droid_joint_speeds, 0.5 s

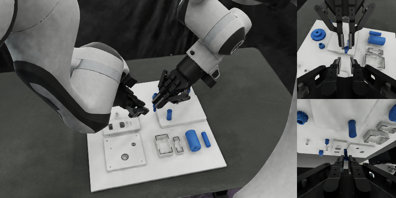R joints 5 20 -10 -130 55 112 -14, 448 -134 103, -22 73 -64, -96 -27 2, 11. L joints -29 14 -4 -137 -94 154 86, 437 -76 102, 14 -63 -77, -97 -23 1, 22. Camera -107 9 720, 67 -13 -73, -19 -98 0

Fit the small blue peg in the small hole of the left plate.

[0.00, 0.00, 0.00, 0.00, 0.00, 0.00, 0.00, 1.00, 0.00, 0.00, 0.00, 0.00, 0.00, 0.00, 0.00, 0.74]
